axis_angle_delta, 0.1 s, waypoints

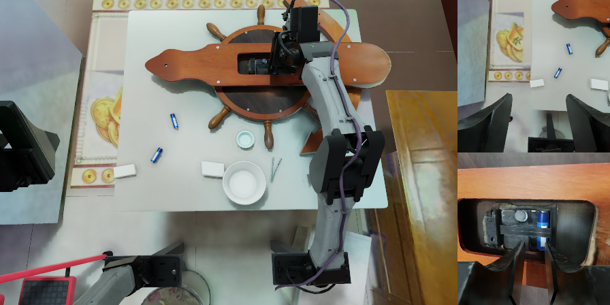R 584 -149 76, 59 17 -79, 1 -98 -21, 24. L 251 270 434, 79 6 -61, 2 -100 -8, 63. Camera 148 -1 768, 23 -1 -97, -1 -100 1

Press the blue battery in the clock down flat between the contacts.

right position: 1.0 -0.7 0.9; rotation: -0.11 -0.89 -0.44 3.1; gripper: 2.3
left position: 0.0 0.0 0.0; rotation: -0.32 0.22 0.92 0.3; gripper: 6.4
